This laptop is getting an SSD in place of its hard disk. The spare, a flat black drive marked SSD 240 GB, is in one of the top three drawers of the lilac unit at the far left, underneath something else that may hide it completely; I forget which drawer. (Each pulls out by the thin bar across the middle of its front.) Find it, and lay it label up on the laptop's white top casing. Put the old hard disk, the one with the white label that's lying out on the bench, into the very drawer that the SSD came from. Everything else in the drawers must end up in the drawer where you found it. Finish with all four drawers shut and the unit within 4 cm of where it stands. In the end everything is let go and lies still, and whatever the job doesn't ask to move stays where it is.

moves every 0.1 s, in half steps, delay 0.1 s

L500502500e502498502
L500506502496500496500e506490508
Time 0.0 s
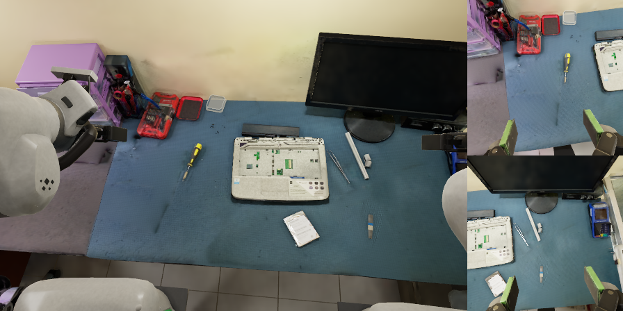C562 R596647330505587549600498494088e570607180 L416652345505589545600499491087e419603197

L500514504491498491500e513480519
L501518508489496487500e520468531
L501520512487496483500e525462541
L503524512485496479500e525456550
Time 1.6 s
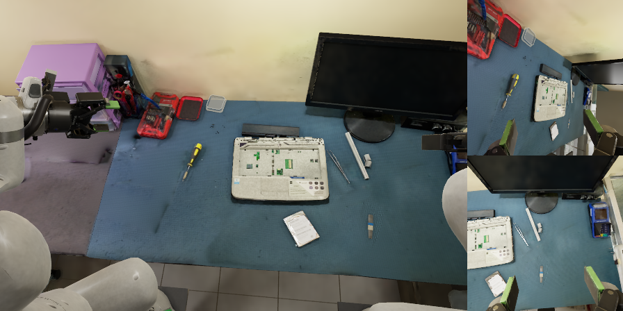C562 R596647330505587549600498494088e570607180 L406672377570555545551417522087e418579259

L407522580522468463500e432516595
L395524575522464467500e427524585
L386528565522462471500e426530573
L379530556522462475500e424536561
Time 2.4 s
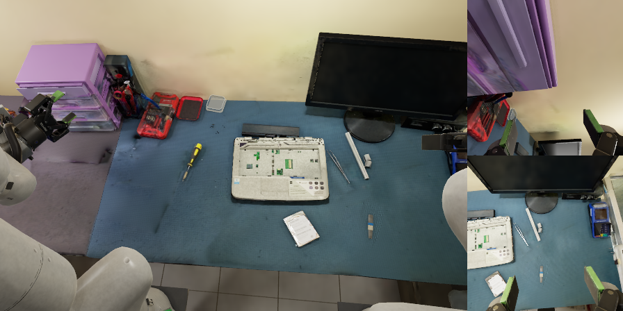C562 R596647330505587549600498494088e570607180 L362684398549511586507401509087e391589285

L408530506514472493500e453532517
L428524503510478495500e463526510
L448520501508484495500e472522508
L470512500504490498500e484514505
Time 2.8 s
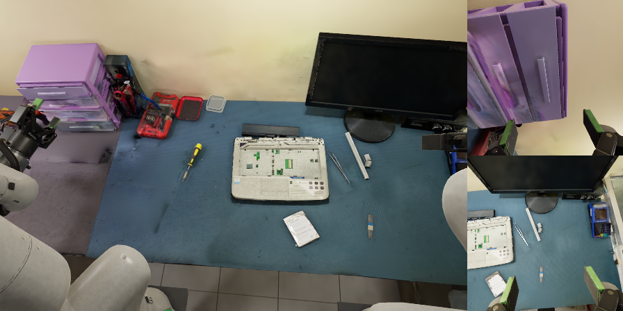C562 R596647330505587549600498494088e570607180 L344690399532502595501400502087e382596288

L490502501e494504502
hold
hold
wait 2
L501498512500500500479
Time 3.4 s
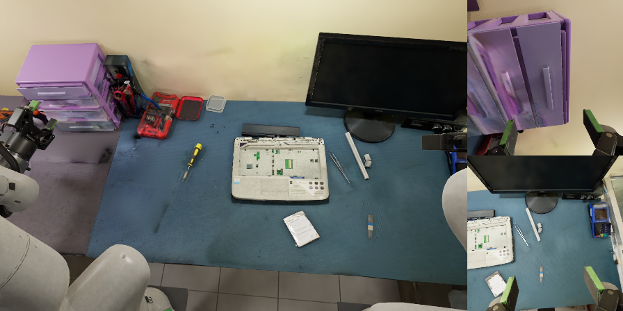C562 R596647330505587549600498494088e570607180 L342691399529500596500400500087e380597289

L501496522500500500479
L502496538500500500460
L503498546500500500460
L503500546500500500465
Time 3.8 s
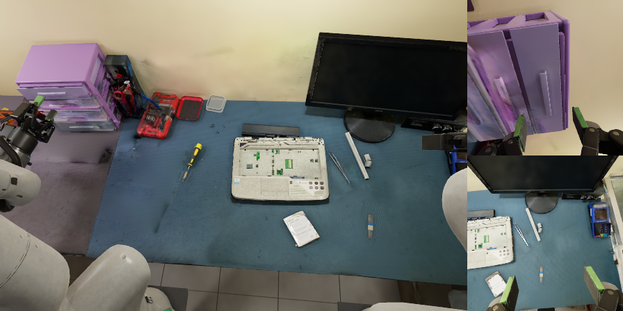C562 R596647330505587549600498494088e570607180 L342690405529500596500400500054e380598290

L500502538500500500474
L498502524500500498485
L497504516500500498494
L499502508500500500472
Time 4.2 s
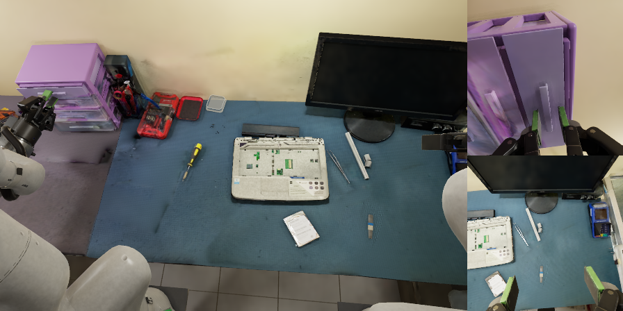C562 R596647330505587549600498494088e570607180 L342690411529500596500400500028e380599293

L500502504500500500471
L500502502500500500475
L500502502500500500485
L500500502500500500493
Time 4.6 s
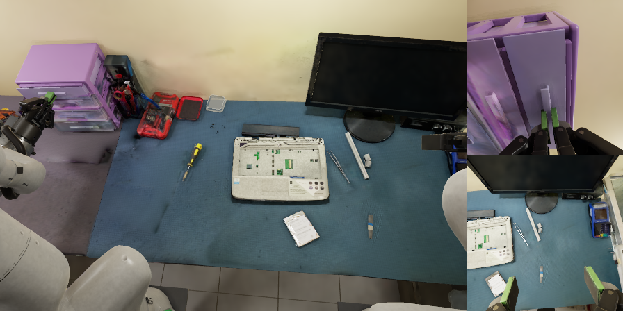C562 R596647330505587549600498494088e570607180 L342690411529500596500400500007e380599293

L500500502500500500493
L499500484500500500493
L498500468
L498500434
L497500414
L496500406
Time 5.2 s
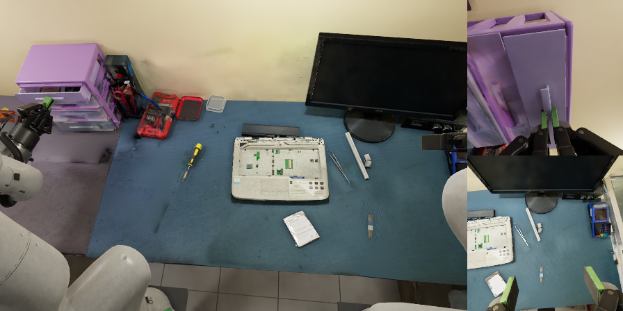C562 R596647330505587549600498494088e570607180 L342690404529500596500400500007e380598290

L496500410
L497500422
L495500428
L497500452
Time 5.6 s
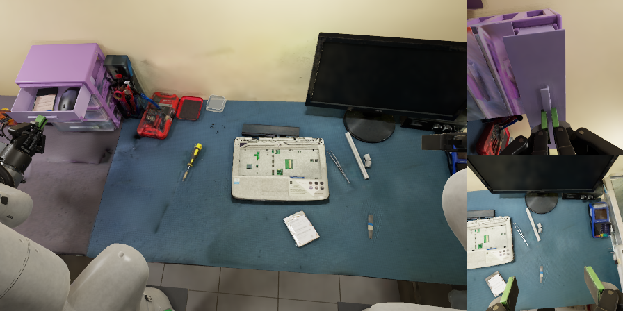C562 R596647330505587549600498494088e570607180 L342690387529500596500400500007e381594284

L498500468
L499500488
L499500492
L500500494
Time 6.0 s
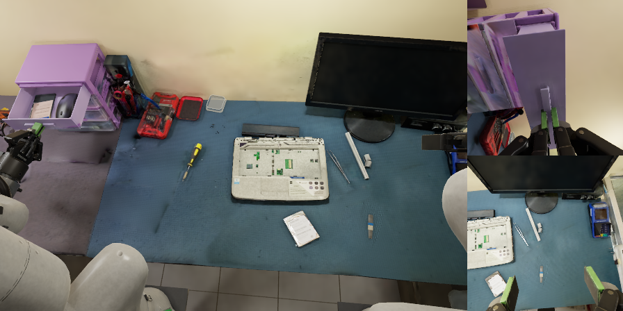C562 R596647330505587549600498494088e570607180 L341690382529500596499400500007e382593282

L500500494
L500500494
L500500494
hold
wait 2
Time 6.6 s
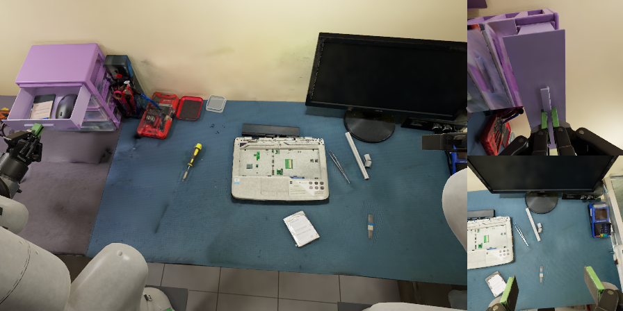C562 R596647330505587549600498494088e570607180 L341690381529500596500400500007e382593282

hold
L501500520
L500500538
L503500572
L504500590
L504500598
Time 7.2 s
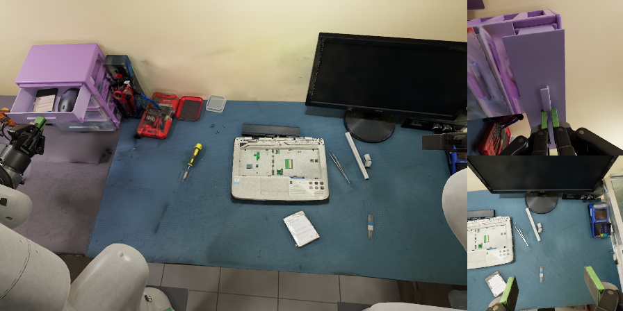C562 R596647330505587549600498494088e570607180 L342690390529501596500400501007e382594284

L504500594
L503500578
L502500566
L501500542
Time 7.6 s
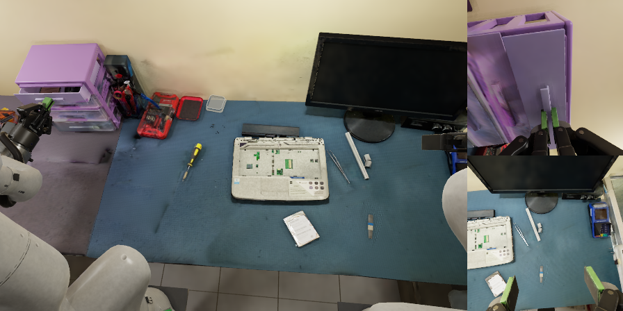C562 R596647330505587549600498494088e570607180 L342690407529501596500400501007e380598291

L502500526
L501500510
L500500506
L500500506
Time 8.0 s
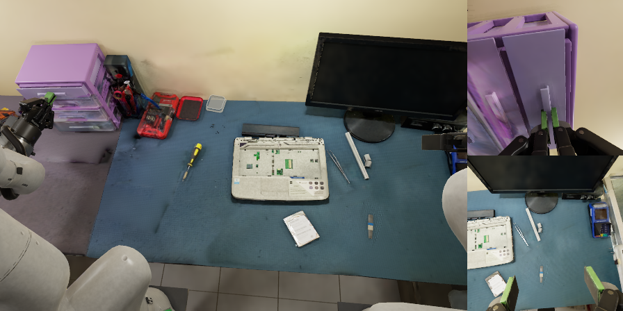C562 R596647330505587549600498494088e570607180 L342690411529501596500400501007e380599293

L500500506
L500500504
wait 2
L500500502500500500522
L500500502500500500522
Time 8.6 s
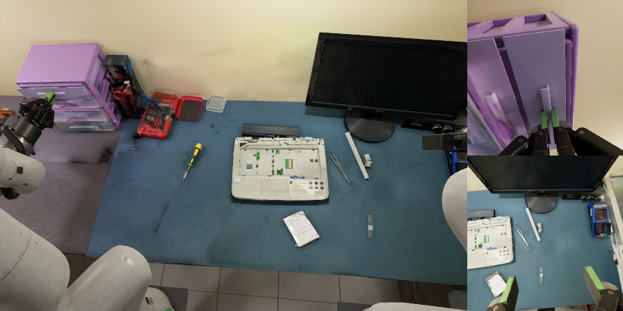C562 R596647330505587549600498494088e570607180 L342690411529500596500400500007e380600293

L499500490500500500520
L501500478500502500511
L500510462
L501518454
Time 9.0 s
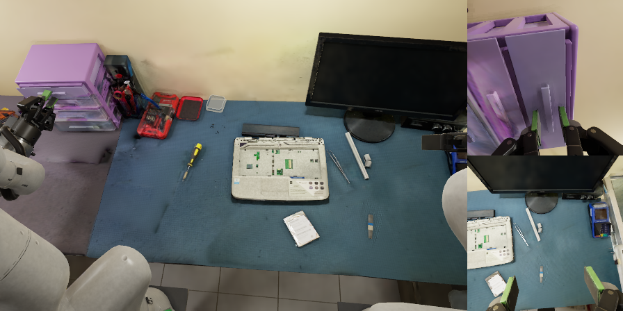C562 R596647330505587549600498494088e570607180 L342690410529500596499400500029e379600293

L502542470
L503560488
L504568502
L500562502
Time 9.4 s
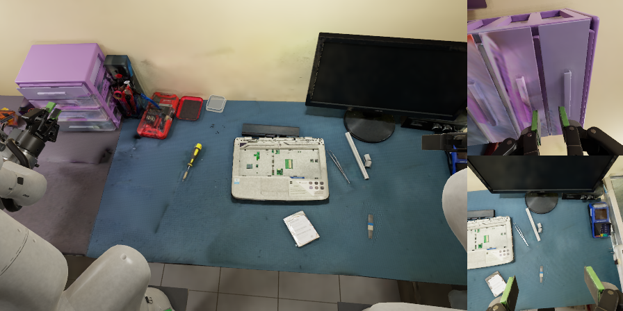C562 R596647330505587549600498494088e570607180 L342700405530500595499400501029e376603294

L499530512
L499510522
L502498526
L503502522
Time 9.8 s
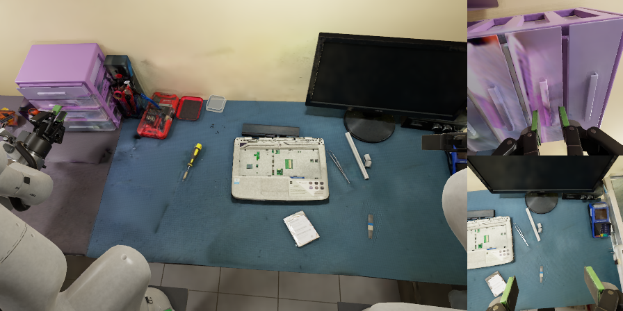C562 R596647330505587549600498494088e570607180 L342705409530500595500400500029e373608297

L501504510
L498502506
L500502500500500500471
L500502500500500500471
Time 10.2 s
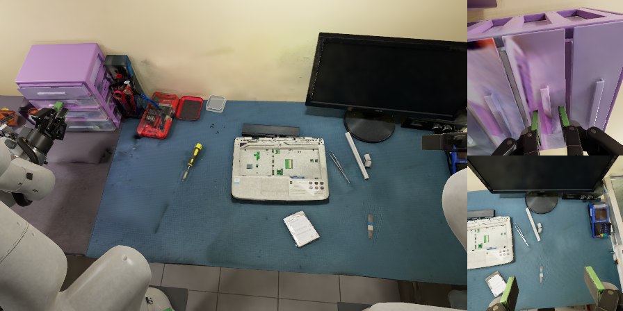C562 R596647330505587549600498494088e570607180 L342705412530500595499400500025e373609299

L500502498500500500475
L500502498500500502485
L500500496500500502493
L500500498500500500493
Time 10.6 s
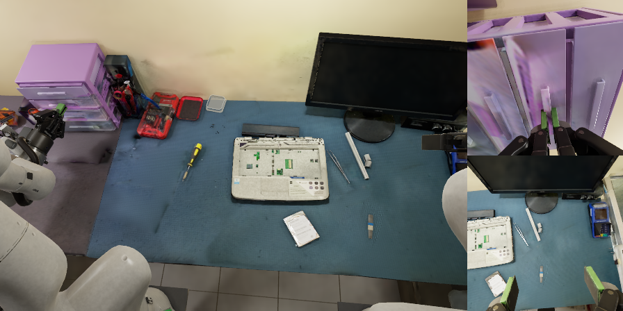C562 R596647330505587549600498494088e570607180 L342706412530500595500400500007e373609299

L500500498500500500493
L500500498
L500500498
L502500498
L502500498
L502500498
L500500498
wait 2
L501500482
L500500464
L498500436
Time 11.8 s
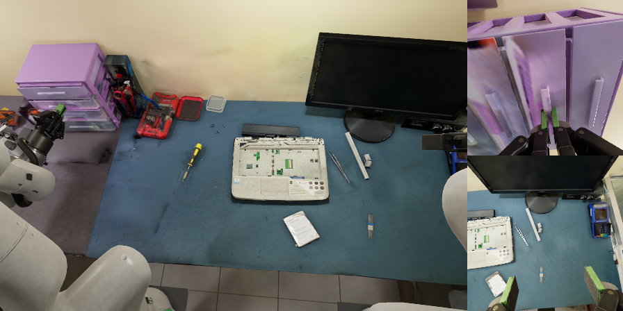C562 R596647330505587549600498494088e570607180 L342706409530500595500400500007e373608298

L497500422
L499500414
L499500416
L497500426
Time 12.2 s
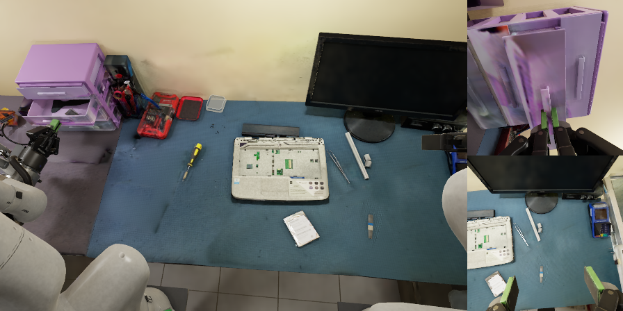C562 R596647330505587549600498494088e570607180 L341706391530500596500400500007e373604291

L498500436
L499500456
L500500472
L501500492
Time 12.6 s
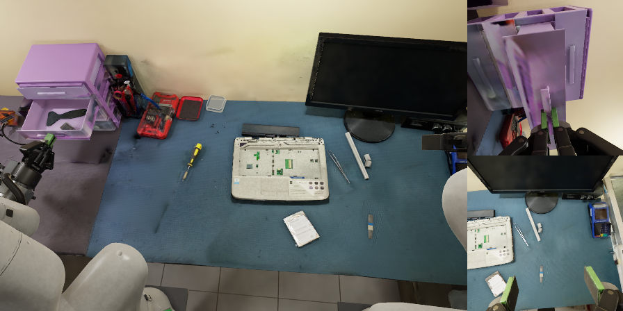C562 R596647330505587549600498494088e570607180 L341706382530500596500400500007e373602287

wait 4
L501500516
L502500536
L503500572
L502500596
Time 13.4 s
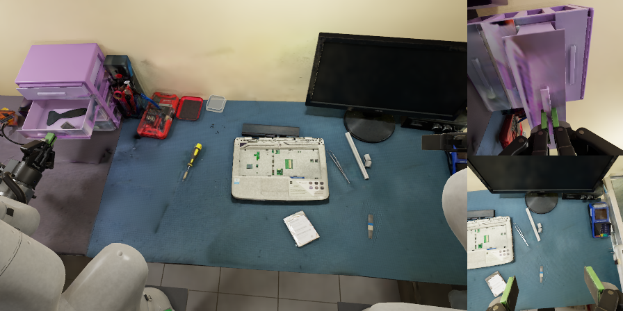C562 R596647330505587549600498494088e570607180 L342706385530500595500400500007e373602289

L500502602
L500500596
L499500582
L498500570
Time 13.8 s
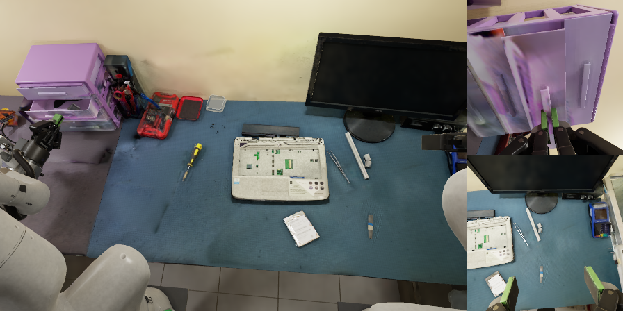C562 R596647330505587549600498494088e570607180 L342706403530500595500400500007e373606295

L499500546
L498500530
L499500514
L499500510
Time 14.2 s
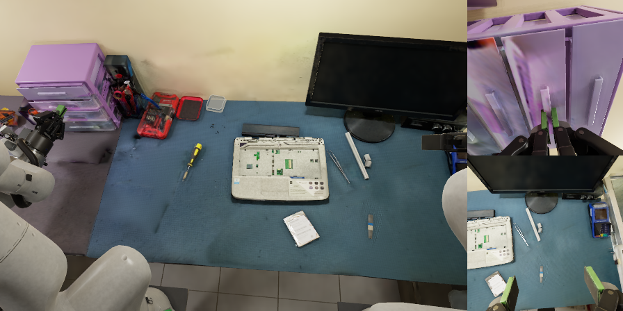C562 R596647330505587549600498494088e570607180 L343706410530500595500400500007e373609298

L499500510
L499500510
L499500510
L498500506
hold
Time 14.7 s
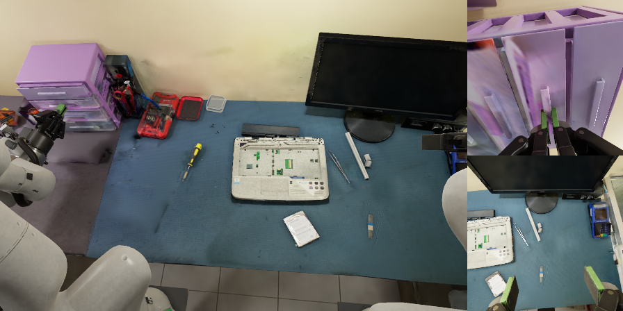C562 R596647330505587549600498494088e570607180 L343706411530500595500400500007e373609299

hold
hold
L498500500500500500522
L498500500500500500522
L497500490500500500520
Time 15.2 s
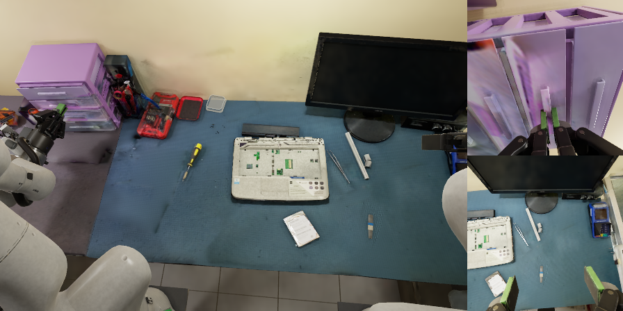C562 R596647330505587549600498494088e570607180 L343706411530500595500400500013e373609299

L499500480500500500511
L500510464
L503516458
L504540472
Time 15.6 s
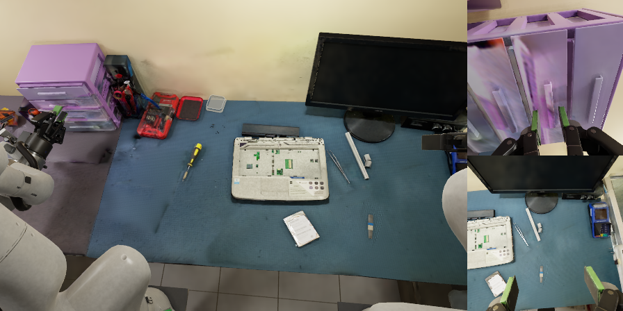C562 R596647330505587549600498494088e570607180 L342708406529500596499400500029e372610298

L503558490
L502568504
L500560506
L499530516
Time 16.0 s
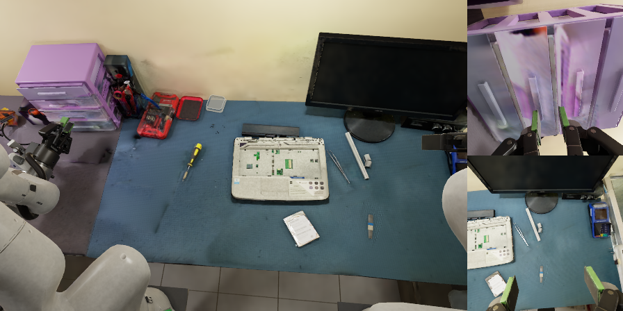C562 R596647330505587549600498494088e570607180 L342719405530500595499400500029e368616300

L502508526
L502496530
L504502524
L501502512
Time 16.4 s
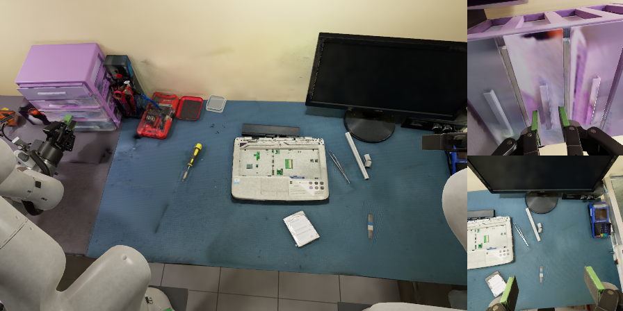C562 R596647330505587549600498494088e570607180 L342721410530500595499400500029e367619302

L501502508
L500500504498500500471
L502500502498500500471
L502500500500500502475
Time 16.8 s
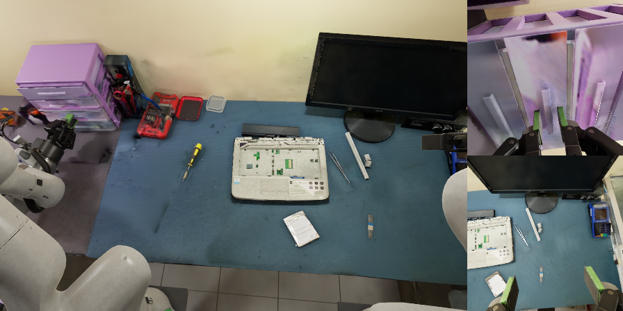C562 R596647330505587549600498494088e570607180 L342722411530500595499400500020e367620303

L500498500500500502485
L500500500500500500493
L500502500500500500493
L501500482500500500493
L500500464
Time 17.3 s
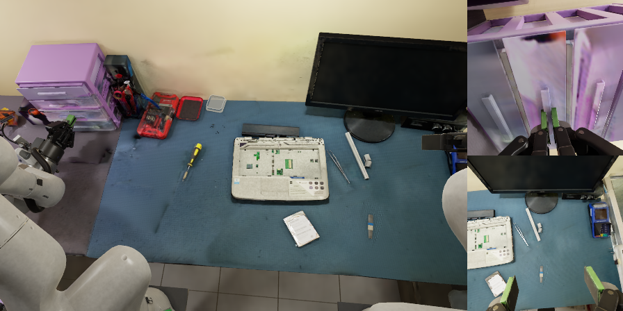C562 R596647330505587549600498494088e570607180 L342721411530500596499400500007e367619302

L498500432
L497500416
L496500410
L496500412
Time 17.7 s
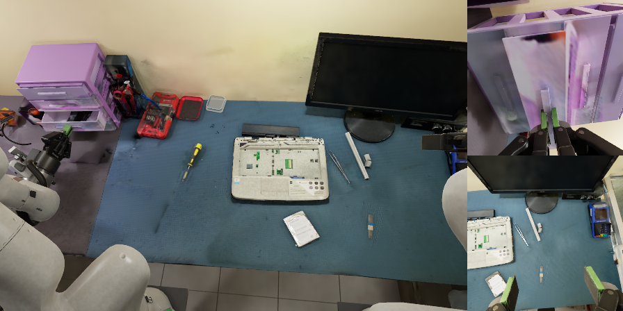C562 R596647330505587549600498494088e570607180 L342721396530500595499400500007e366616298

L497500422
L498500430
L497500454
L498500470
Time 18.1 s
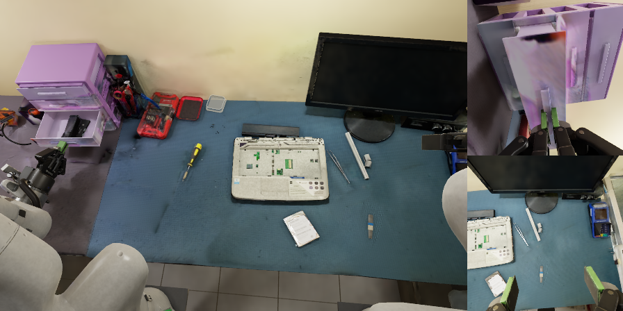C562 R596647330505587549600498494088e570607180 L341721384530500595499400500007e365613293

L497502488
L498502494
hold
hold
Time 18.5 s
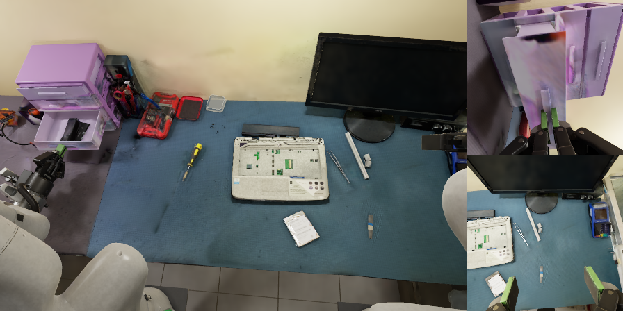C562 R596647330505587549600498494088e570607180 L341721381530500595499400500007e365613292

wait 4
L498500498500500500522
L498500498500500500522
L499498484490500505520
L507492478482502505511
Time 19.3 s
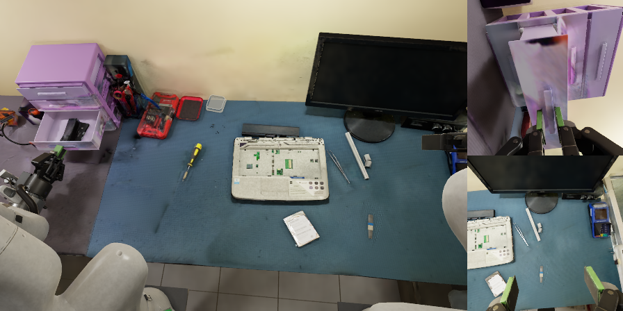C562 R596647330505587549600498494088e570607180 L340722380529501596500400501022e366611292

L506478472461500513512
L508468475447500515511
L511458489435500520521
L512458497431500520513
